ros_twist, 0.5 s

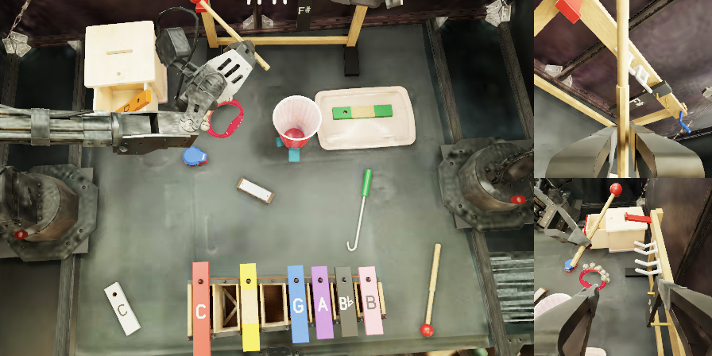R 301 -134 300, 0 94 -35, 100 0 0, 60. L 229 23 230, 84 -44 -31, -2 -60 80, 10. Camera -201 6 854, 28 0 -96, -6 -100 -1

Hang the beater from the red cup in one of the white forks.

right_twist: {linear: {x: 0.000, y: 0.000, z: 0.000}, angular: {x: 0.00, y: 0.00, z: 0.00}}
right_gripper: {position: 0.060}
left_twist: {linear: {x: 0.049, y: -0.013, z: -0.064}, angular: {x: 0.47, y: -0.51, z: -0.18}}
left_gripper: {position: 0.000}
